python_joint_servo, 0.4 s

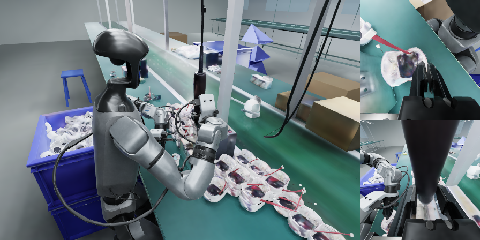R joints -46 -31 9 -23 42 52 45, 275 31 219, 15 97 -20, 99 -16 -2, 35. L joints -23 67 -39 -37 -8 13 -63, 122 49 44, -28 -63 -73, -86 50 -10, 4. Camera -50 -572 583, 34 80 -50, 92 -39 0
right.servo_j([-0.798, -0.547, 0.152, -0.403, 0.738, 0.911, 0.780])
right.gripper.move(0.035)
left.servo_j([-0.409, 1.163, -0.686, -0.647, -0.144, 0.229, -1.108])
left.gripper.move(0.004)

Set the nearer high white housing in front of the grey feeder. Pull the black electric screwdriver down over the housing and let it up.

right.gripper.move(0.020)
left.servo_j([-0.389, 1.146, -0.709, -0.625, -0.126, 0.197, -1.098])
left.gripper.move(0.032)
